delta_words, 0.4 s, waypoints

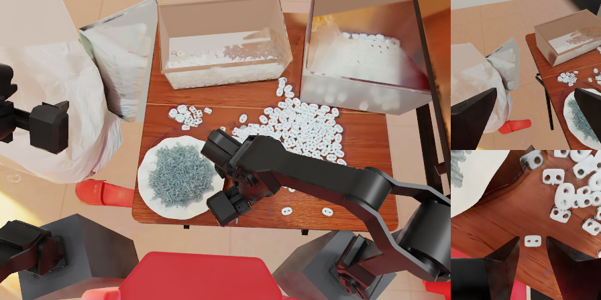R 61 762 175, 1 100 -1, 84 -1 55, 29. L -289 494 271, 22 65 72, 95 3 -31, 86. Camera 774, 1 94 35, 100 -1 0

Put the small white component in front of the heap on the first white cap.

R down 2 near 1 tipaway 0 close 19 L left 1 tipaway 0
